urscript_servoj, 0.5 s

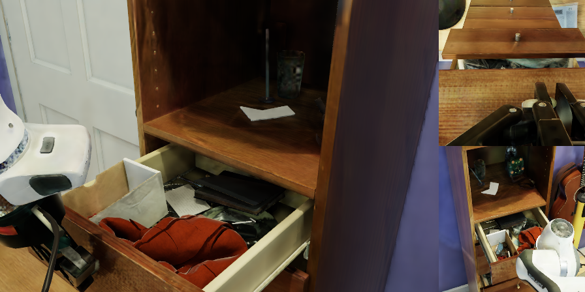R joints -3 -53 -7 -173 1 141 -15, 344 -33 -69, 34 6 -94, -10 99 3, 13. Camera 183 -435 306, 63 64 -45, 71 -70 0
servoj([-0.0476, -0.9319, -0.1288, -3.0157, 0.0120, 2.4531, -0.2540])
rq_move(218)

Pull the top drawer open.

servoj([-0.0702, -1.0109, -0.1120, -3.0483, -0.0134, 2.4084, -0.2463])
rq_move(174)
